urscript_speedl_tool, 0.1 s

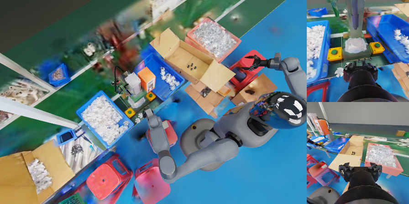R 720 1116 670, -73 57 38, 47 1 88, 103. L -70 1334 326, -28 82 50, 88 1 48, 27. Camera 1373, 0 96 29, 100 0 0

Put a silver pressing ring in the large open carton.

speedl(in_tool([0.000, 0.000, 0.000, 0.00, 0.00, 0.00]), a=5) # right
rq_move(0) # right
speedl(in_tool([0.001, -0.005, 0.077, 0.00, 0.00, 0.00]), a=5) # left
rq_move(188) # left
